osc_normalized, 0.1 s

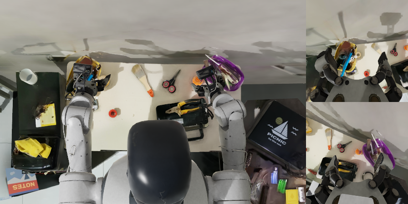R 437 -215 202, 68 29 -67, 39 -92 0, 111. L 457 242 247, 81 -13 -57, -14 -99 2, 121. Camera 81 5 1758, 17 0 -99, -1 -100 0

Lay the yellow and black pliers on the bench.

[-0.043, 0.028, -0.034, -0.052, 0.068, 0.148, -0.61, 0.000, 0.000, 0.000, 0.000, 0.000, 0.000, -1.00]
